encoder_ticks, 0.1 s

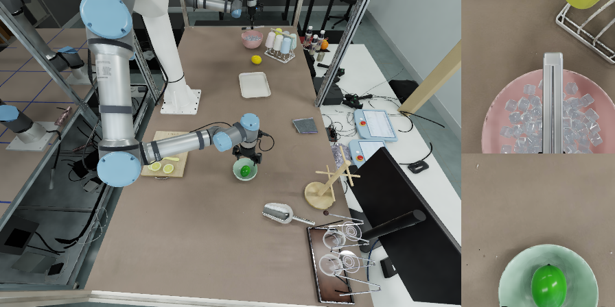R joints 64 -91 102 -78 129 -35, 480 -592 119, 0 0 -100, 93 -36 0, 88. L joints -84 -89 -86 -110 -134 -12, 518 813 164, 8 2 -100, -6 -100 -3, 17. Camera 448 -1142 1009, -5 56 -83, 100 5 -3
2777,1013,3213,1156,3519,1648,88,1092,1037,1071,800,529,1914,17

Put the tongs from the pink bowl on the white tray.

2777,1013,3213,1156,3519,1648,88,1071,1031,1035,869,511,2146,0
